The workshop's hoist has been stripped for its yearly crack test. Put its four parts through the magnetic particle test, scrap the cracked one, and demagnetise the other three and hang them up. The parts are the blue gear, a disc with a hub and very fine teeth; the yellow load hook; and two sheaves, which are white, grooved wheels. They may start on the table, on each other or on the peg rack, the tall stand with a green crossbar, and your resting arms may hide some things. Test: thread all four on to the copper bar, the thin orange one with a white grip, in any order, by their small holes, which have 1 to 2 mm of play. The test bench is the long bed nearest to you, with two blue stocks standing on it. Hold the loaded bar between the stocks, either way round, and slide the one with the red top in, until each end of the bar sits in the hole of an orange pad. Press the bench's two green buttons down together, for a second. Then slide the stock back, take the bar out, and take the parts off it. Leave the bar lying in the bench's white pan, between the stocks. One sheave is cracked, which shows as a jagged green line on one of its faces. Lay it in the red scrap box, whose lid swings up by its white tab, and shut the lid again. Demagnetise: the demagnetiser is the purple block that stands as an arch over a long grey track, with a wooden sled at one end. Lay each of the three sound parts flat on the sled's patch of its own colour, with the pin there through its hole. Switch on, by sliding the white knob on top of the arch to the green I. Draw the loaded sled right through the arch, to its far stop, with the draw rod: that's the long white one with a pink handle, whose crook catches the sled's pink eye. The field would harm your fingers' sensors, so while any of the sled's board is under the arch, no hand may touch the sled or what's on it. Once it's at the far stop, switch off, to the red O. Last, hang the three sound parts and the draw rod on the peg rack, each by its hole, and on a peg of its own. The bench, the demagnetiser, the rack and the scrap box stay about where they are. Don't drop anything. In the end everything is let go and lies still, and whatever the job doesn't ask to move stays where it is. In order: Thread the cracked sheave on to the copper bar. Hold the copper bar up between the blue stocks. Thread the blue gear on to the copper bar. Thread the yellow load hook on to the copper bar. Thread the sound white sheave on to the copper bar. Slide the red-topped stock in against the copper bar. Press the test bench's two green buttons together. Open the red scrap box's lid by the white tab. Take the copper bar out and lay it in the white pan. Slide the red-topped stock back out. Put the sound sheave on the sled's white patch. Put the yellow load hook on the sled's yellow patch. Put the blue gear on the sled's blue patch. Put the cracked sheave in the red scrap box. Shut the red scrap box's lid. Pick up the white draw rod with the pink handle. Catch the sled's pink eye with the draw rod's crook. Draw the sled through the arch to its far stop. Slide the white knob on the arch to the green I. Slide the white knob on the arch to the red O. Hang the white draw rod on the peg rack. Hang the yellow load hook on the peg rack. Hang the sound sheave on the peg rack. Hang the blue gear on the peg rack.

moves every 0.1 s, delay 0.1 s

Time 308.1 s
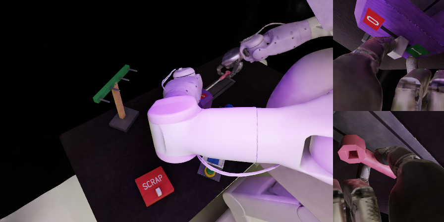C548 R580658454503600503568500426013e668568425 L534646415537591521449500586027e509577307

L497499503
L497500503
L497499503
L497499503
L498499502
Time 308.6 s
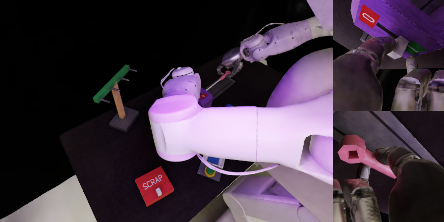C548 R580658454503600503568500426013e668568425 L533646416537591521449500586027e509577307

L500500500
hold
hold
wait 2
L500492499
L501483498
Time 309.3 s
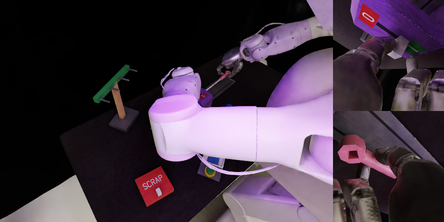C548 R580658454503600503568500426013e668568425 L533645416536591522449500586027e509576307

L500477499
L500476500
L500486500
L500497500
hold
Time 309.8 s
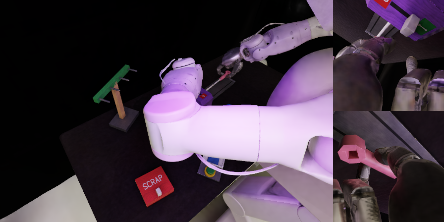C548 R580658454503600503568500426013e668568425 L533637416536591522449500586027e507573305

hold
L499499499500503501500e500499500
L496495499501508505500e499497500
L491491498503514510500e498495499
L487491495502519514500e498494498
L482493490499522516500e498493499
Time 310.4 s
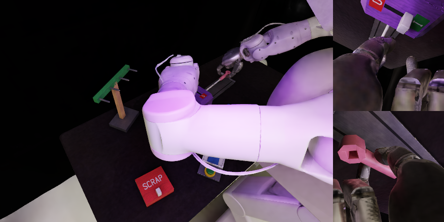C548 R580658454503600503568500426013e668568425 L530634414527595518468492594027e507571305

L477494486496521517500e498492498
L474496483494518517500e498492498
L474498482493515515500e498493498
L477499484493511511500e498495498
L486499489495506506500e499497499
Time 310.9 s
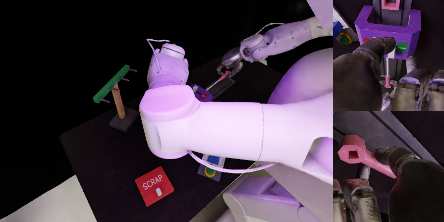C548 R580658454503600503568500426013e668568425 L517632405502600502502498600027e506568304

L495499496498502502500e499498499
hold
hold
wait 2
R496500496
R492500491500501501490
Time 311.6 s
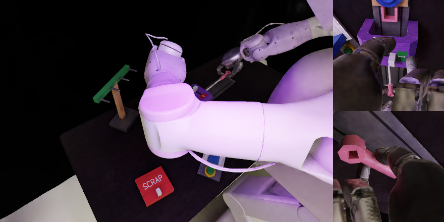C548 R580658454503600503568500426013e668568425 L516632404500600500504500600027e506567304

R490500489
R490500490
R490500490500501500490
R490500490
R490500490
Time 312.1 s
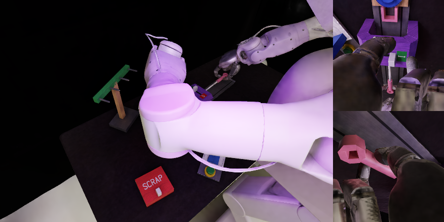C548 R575658449502600503566501425013e665569425 L516632404500600500504500600027e506567304

R490500490
R490500490
R491500491
R491500491
R490500490
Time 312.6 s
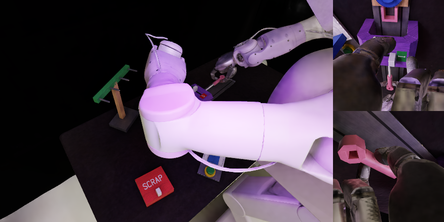C548 R570658444502600503566501425013e661570425 L516632404500600500504500600027e506567304

R490500490
R490500490
R490500491
R491500491
R491500491
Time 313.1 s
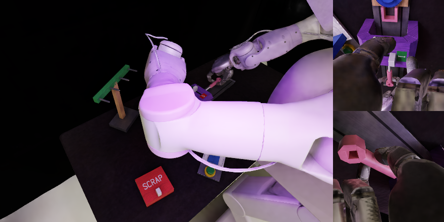C548 R565658439502600503566501425013e657571425 L516632404500600500504500600027e506567304

R491500491
R492500492
R493500493
R494500494
R496500496
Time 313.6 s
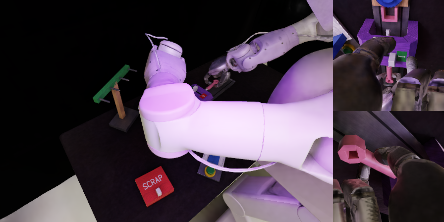C548 R561658434502600503566501425013e653572425 L516632404500600500504500600027e506567304

R496500496
R495500495
R496500496
R496500497
R496500497
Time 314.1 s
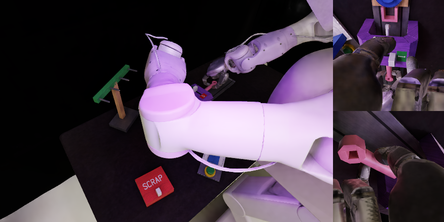C548 R558658432502600503566501425013e651572425 L516632404500600500504500600027e506567304

R497500497
R498500497
R498500497
R497500497
R497500497
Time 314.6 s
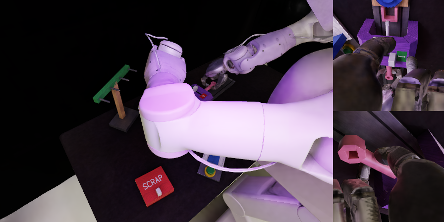C548 R557658431502600503566501425013e650572425 L516632404500600500504500600027e506567304

R497500497
R497500497
R498500498
R498500498
R497500497
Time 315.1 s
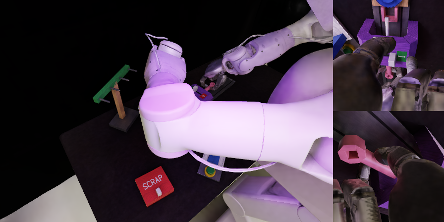C548 R555658429502600503566501425013e648573425 L516632404500600500504500600027e506567304

R497500497
hold
hold
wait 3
R500505500
R499509500
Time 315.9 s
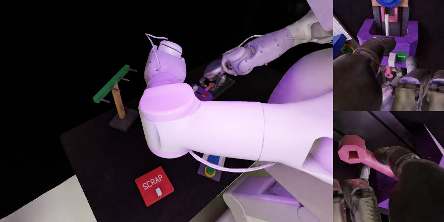C548 R555659429502600503566501425013e647573424 L516632404500600500504500600027e506567304

R500511501500500499490
R502511502
R503508502501500499490
R503506503
R506504506
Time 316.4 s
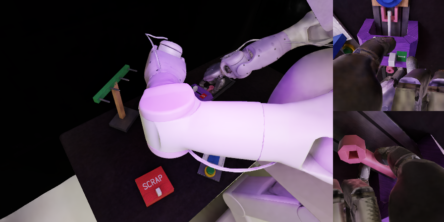C548 R556664430504600503566500425013e647575424 L516632404500600500504500600027e506567304

R508501508
R509500510
R510500510
R510499510
R510499510
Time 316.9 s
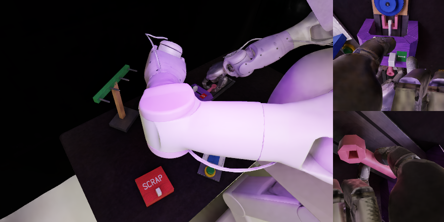C548 R560665434504600503566500425013e650575424 L516632404500600500504500600027e506567304

R507500507
R507500507
R509500509
R510500510
R510500511
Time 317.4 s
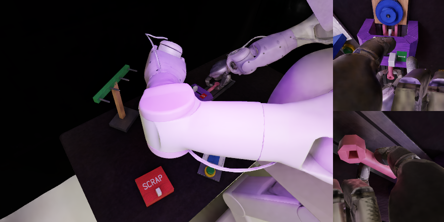C548 R564665438504600503566500425013e654574425 L516632404500600500504500600027e506567304

R509500510
R510499510
R510499510
R510500510
R510500510
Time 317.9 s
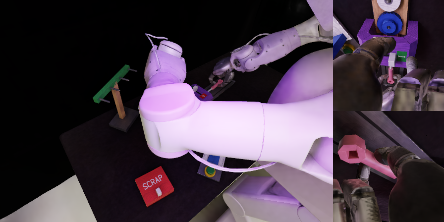C548 R570664443504600503566500425013e658573425 L516632404500600500504500600027e506567304

R510500510
R510500510
R510500510
R510500510
R510499510
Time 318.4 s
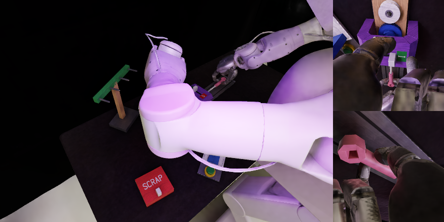C548 R575665448504600503566500425013e662572425 L516632404500600500504500600027e506567304

R509499510
R509500510
R510500510
R511500510
R510500510
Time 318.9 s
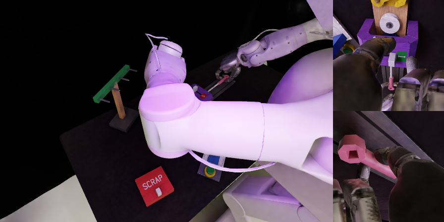C548 R580665454503600503566500425013e665571425 L516632404500600500504500600027e506567304

R509500509
R510499510
R510499510
R510500510
R510500510
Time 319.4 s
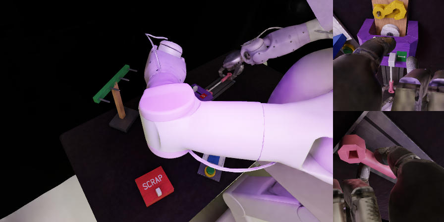C548 R585664458504600503566500425013e668570425 L516632404500600500504500600027e506567304

R510500510
R510500510
R510500510
R510500510
R510500510
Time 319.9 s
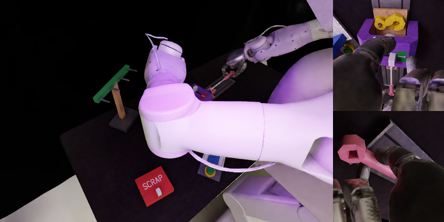C548 R590665463503600503566500425013e670570424 L516632404500600500504500600027e506567304

R510499509
R510499509
R510500510
R510500510
R510500510
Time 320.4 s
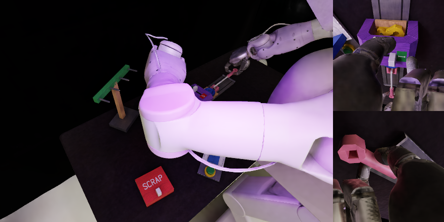C548 R595664468503600503566500425013e672570424 L516632404500600500504500600027e506567304

R510500509
R510500509500500501490
R510500510
R510500510
R510500510
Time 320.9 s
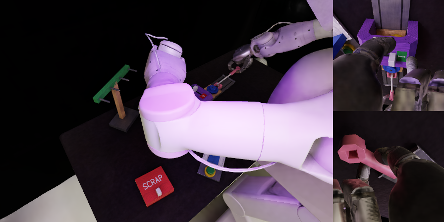C548 R601664474503600503566501425013e674570423 L516632404500600500504500600027e506567304

R510500509
R510500509
R510500509
R509500508
R508500507
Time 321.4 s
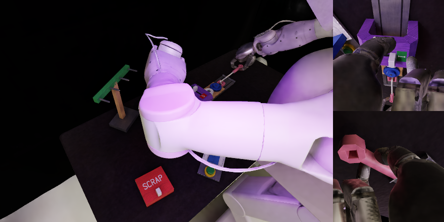C548 R605664478502600503566501425013e674570423 L516632404500600500504500600027e506567304

R507500507
R507500506
R505500504
R505501504
R505501505
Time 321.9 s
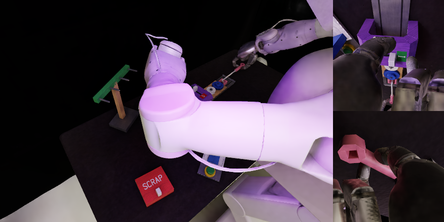C548 R609664481502600503566501425013e675570423 L516632404500600500504500600027e506567304

R504500504
R504500503
R504500503
R504500503
R503500503
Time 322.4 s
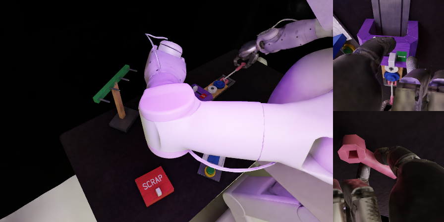C548 R611664484503600503566501425013e674571423 L516632404500600500504500600027e506567304

R503500503
R503500502
R502500502
R503500503
R503500503
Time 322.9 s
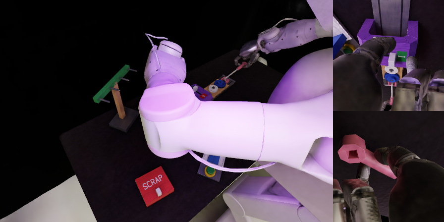C548 R612664485503600503566501425013e674571423 L516632404500600500504500600027e506567304

R503500503
R502500502
R502500502
R502500503
R501500502
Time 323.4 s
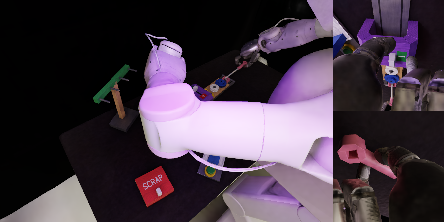C548 R614664486503600503566501425013e674571423 L516632404500600500504500600027e506567304

hold
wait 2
R501500501
R503500502
R503500502
R502500502
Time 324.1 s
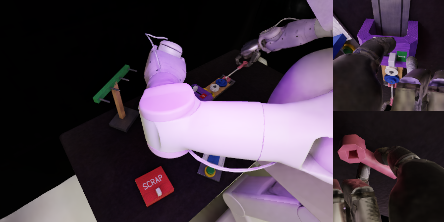C548 R614664487503600503566501425013e674571423 L516632404500600500504500600027e506567304

R503500502
R503500502
R503500502
R502500502
R502500502
